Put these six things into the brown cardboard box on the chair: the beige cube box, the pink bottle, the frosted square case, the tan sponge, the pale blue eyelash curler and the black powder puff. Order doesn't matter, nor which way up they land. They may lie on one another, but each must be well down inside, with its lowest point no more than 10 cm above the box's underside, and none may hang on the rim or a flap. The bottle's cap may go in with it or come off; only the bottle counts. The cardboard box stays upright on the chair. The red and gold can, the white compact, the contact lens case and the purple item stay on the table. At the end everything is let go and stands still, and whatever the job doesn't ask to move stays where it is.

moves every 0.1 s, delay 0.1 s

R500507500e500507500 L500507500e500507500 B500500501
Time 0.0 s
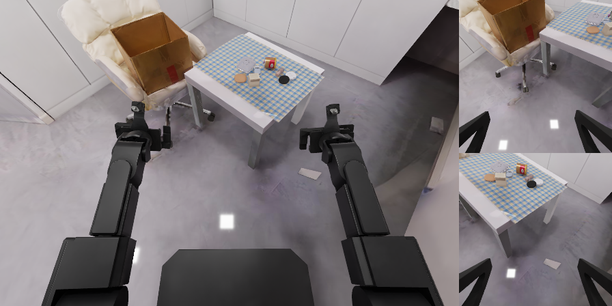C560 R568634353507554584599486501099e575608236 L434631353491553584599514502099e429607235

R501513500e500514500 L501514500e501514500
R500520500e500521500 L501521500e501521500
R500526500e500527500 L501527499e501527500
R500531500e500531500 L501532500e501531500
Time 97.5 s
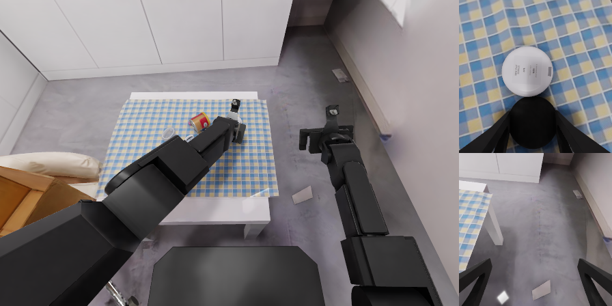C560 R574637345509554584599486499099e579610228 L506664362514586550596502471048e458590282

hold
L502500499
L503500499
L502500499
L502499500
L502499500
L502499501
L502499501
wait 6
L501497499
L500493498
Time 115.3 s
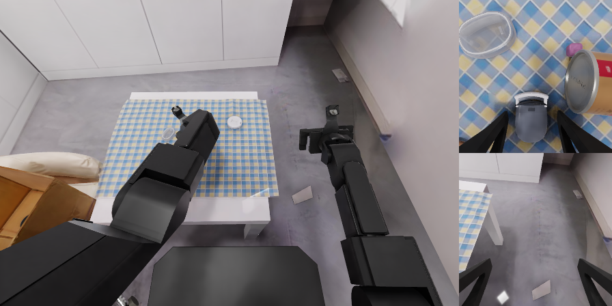C560 R574637345509554584599486499099e579610228 L469664353478594526575499567056e459596275

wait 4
L500501500500500501495
L500501500500500501495
L500501500500500500492
L499501500500500500492
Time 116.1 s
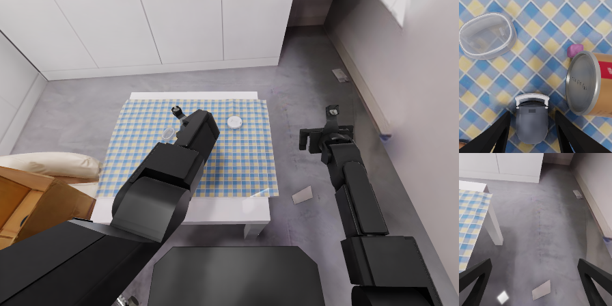C560 R574637345509554584599486499099e579610228 L468664353477594526575500567050e459596275

L500501500500500500492
L501501500500500500492
L500501499500500500492
L499501500500500500492
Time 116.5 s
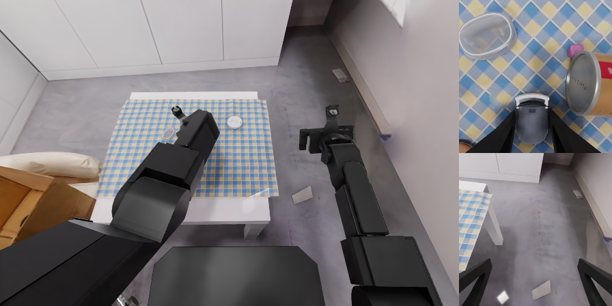C560 R574637345509554584599486499099e579610228 L468664353477594526575500567038e459596275

L500501500500500500492
L501501500500500500495
L501501500500500500495
L500501499500500500506
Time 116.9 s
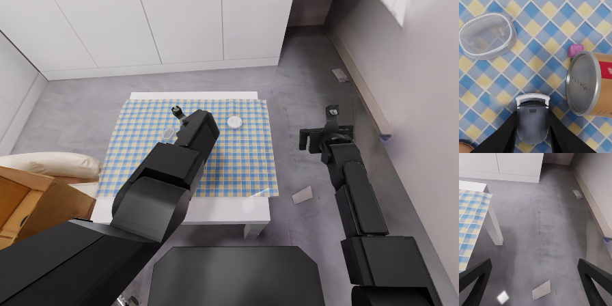C560 R574637345509554584599486499099e579610228 L468664353477594526575500567035e459596275

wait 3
L500493500
L500485500
L499467503506501498500
L495456503510501496500
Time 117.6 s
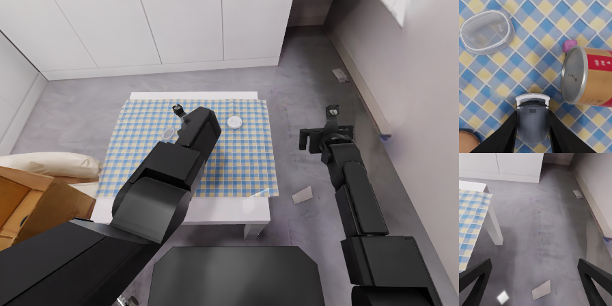C560 R574637345509554584599486499099e579610228 L471660352479595525575499566035e458597274

L484445500517501494500
L480438498521501491500
L465441489521501492500
L454448481520501494500e450513455
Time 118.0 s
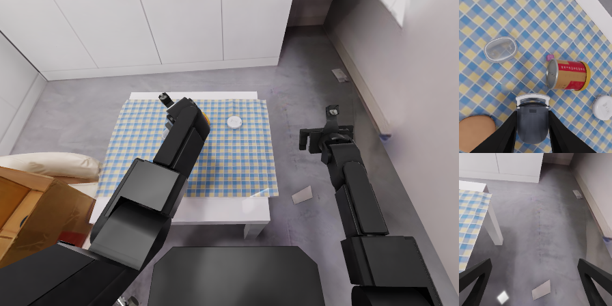C560 R574637345509554584599486499099e579610228 L467641351490590542575479563035e447602263

L442455474518501498500
L437457470517501502500
L440459470515501503500
L441461469514501505500
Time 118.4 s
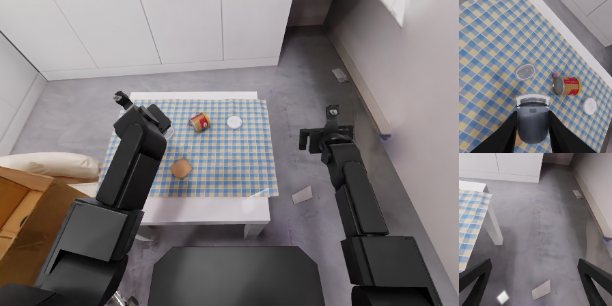C560 R574637345509554584599486499099e579610228 L447626341495580560575464555035e429605245

L438465468511500507500
L436469466508500509500
L435473466506500511500
L434477464505500513500e466481450
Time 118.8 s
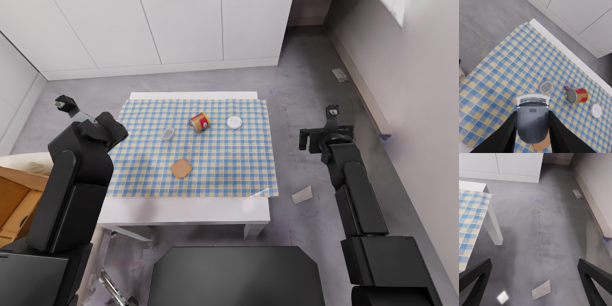C560 R574637345509554584599486499099e579610228 L424615329490571569579464549035e413602227

L435483463503500513500e470479449
L435489462501499512500
L433491463499500514500
L432493463498500514500
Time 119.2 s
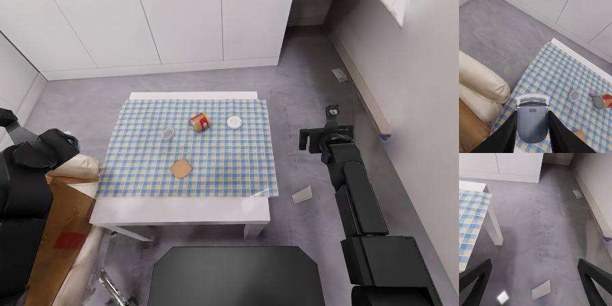C560 R574637345509554584599486499099e579610228 L400610316480566572585475546035e401593208

L432497463497500513500
L430501462496499512500
L428504461494498511500
L428504461494498511500e489471471
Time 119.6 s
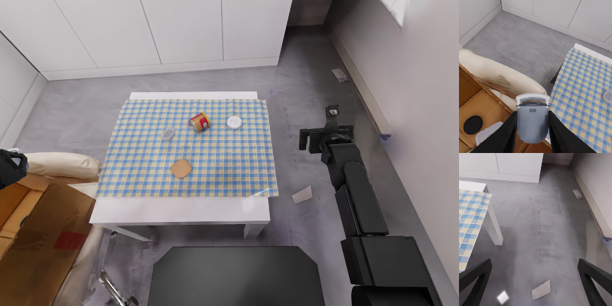C560 R574637345509554584599486499099e579610228 L376608303472563572589490544035e393580192

L432513463494498509500e492476478
L435524464493497507500
L447542470489499502500
L456552475487499499500
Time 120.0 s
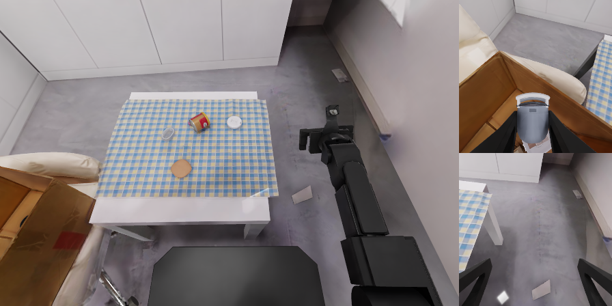C560 R574637345509554584599486499099e579610228 L354614291466565568590501543035e389572185

L471564483482499494500
L484572489478500489500
L490566497480501489500
L489561497482499491500
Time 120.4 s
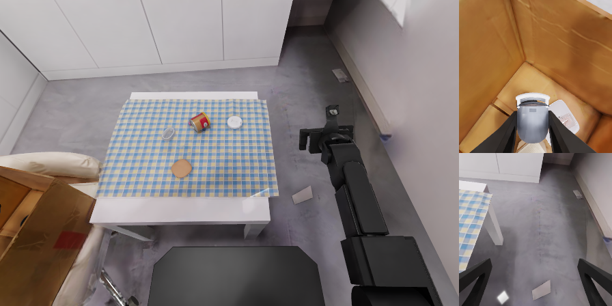C560 R574637345509554584599486499099e579610228 L347639286476583551591502541035e384570194

L490555496486498493500e498515540
L491549495488498494500
L492542493492498496500
L496538493494498497500
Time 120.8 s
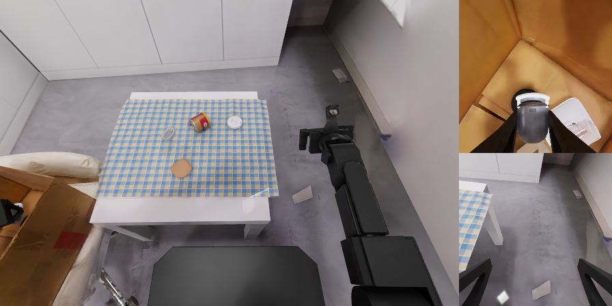C560 R574637345509554584599486499099e579610228 L345657287484592537592500540035e383574209

L499532491495498498500
L503527493497498498500
L504517495499499499514
L503510496499499500513
